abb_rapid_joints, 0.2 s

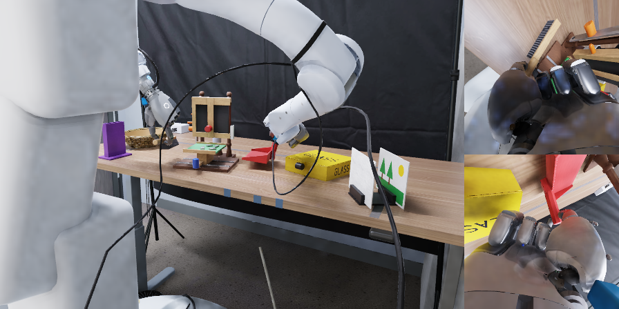R joints -40 -61 -53 -110 22 -13 -35, 589 -149 114, 43 71 -56, -83 55 6, 17, tips -44 -153 233, -41 -177 233, -20 -146 137, 1 -147 132, 19 -153 122. L joints 38 71 30 -125 61 -55 -28, 382 206 93, 28 35 -89, 31 -91 -26, 16, tips -32 157 230, -32 183 232, -8 146 136, 12 148 131, 31 154 121. Camera -554 -615 336, 85 48 -23, 50 -87 1
T_ROB_R: MoveAbsJ [-39.6,-61.3,-53.3,-109.7,21.9,-13.4,-34.9], vmax, fine, tool0;
T_ROB_R: g_MoveTo 17.0;
T_ROB_R: Set_thumb [-44.4,-152.6,233.0];
T_ROB_R: Set_index [-41.4,-176.9,233.2];
T_ROB_R: Set_middle [-20.3,-145.7,137.0];
T_ROB_R: Set_ring [0.6,-146.8,132.2];
T_ROB_R: Set_little [19.5,-153.4,121.9];
T_ROB_L: MoveAbsJ [37.8,71.2,29.7,-124.5,61.4,-54.7,-27.8], vmax, fine, tool0;
T_ROB_L: g_MoveTo 16.0;
T_ROB_L: Set_thumb [-31.7,156.8,229.8];
T_ROB_L: Set_index [-31.8,182.6,231.6];
T_ROB_L: Set_middle [-7.9,146.2,136.5];
T_ROB_L: Set_ring [12.5,147.8,130.6];
T_ROB_L: Set_little [31.0,153.5,120.7];

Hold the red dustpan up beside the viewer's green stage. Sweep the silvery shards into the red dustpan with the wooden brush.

T_ROB_R: MoveAbsJ [-43.6,-64.9,-52.9,-114.9,23.5,-12.0,-37.2], vmax, fine, tool0;
T_ROB_R: g_MoveTo 0.0;
T_ROB_R: Set_thumb [-44.4,-152.5,232.9];
T_ROB_R: Set_index [-41.2,-176.3,233.0];
T_ROB_L: MoveAbsJ [37.6,71.4,29.5,-130.0,54.4,-51.3,-35.7], vmax, fine, tool0;
T_ROB_L: g_MoveTo 0.0;
T_ROB_L: Set_thumb [-31.8,156.5,229.9];
T_ROB_L: Set_middle [-7.9,146.3,136.3];
T_ROB_L: Set_ring [12.4,147.8,130.5];
